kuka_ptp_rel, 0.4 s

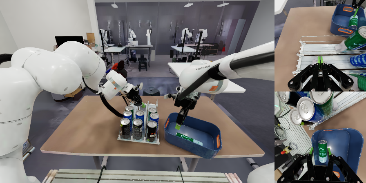R joints 14 -27 11 -150 22 117 -43, 306 -205 118, -18 19 -97, 80 -55 -26, 58. L joints -42 25 17 -106 -67 125 113, 552 -16 69, -8 -70 -71, -99 11 0, 1. Camera -155 7 569, 88 3 -47, 3 -100 -1

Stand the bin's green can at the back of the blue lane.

R: PTP_REL {A1 -0.53, A2 3.12, A3 -1.13, A4 1.88, A5 -1.68, A6 -2.49, A7 -3.16}
R: GRIP(58.6)
L: GRIP(0.0)
